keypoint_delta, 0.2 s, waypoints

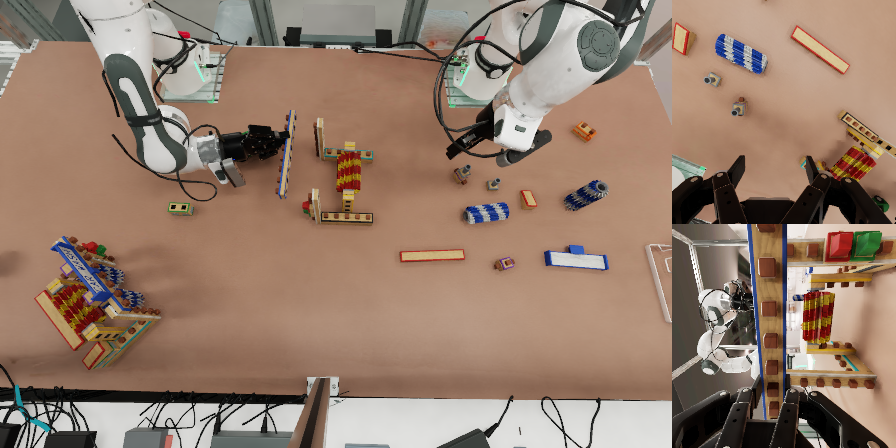R -134 741 496, 98 0 19, 0 100 1, 31. L 313 682 429, -16 98 12, -84 -8 -53, 80. Camera 935, 0 95 32, 100 0 0

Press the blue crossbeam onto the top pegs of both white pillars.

R522517495500532499500470498 L457507498497500496507501497
